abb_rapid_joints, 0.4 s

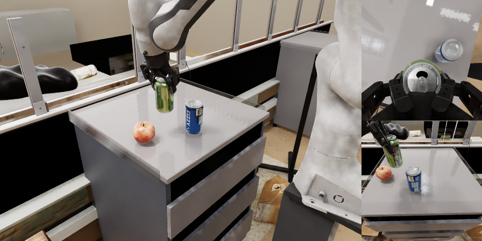R joints 42 8 -26 -127 -20 132 59, 531 102 186, 8 -29 -95, -96 -27 0, 63. Camera -137 694 545, 62 -62 -48, -71 -70 0
MoveAbsJ [41.9,8.0,-25.7,-127.2,-19.6,132.5,59.3], vmax, fine, tool0;
g_MoveTo 63.4;

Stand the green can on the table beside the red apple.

MoveAbsJ [45.9,3.9,-22.9,-132.2,-20.9,131.6,67.0], vmax, fine, tool0;
g_MoveTo 63.0;
